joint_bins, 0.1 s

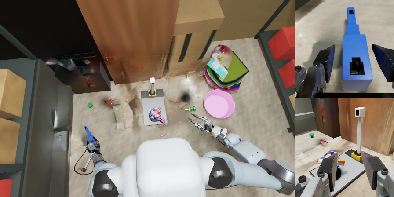R joints -98 23 11 90 50 46 -30, 316 -272 287, 66 73 -17, 75 -67 1, 35. L joints 98 -68 -30 -75 -38 -21 -14, 272 489 55, 77 40 -49, 46 -89 0, 53. Camera 51 38 1493, 34 -2 -94, -11 -99 -1

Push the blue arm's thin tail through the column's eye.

128 128 128 128 128 128 128 88 127 128 128 129 128 128 128 137
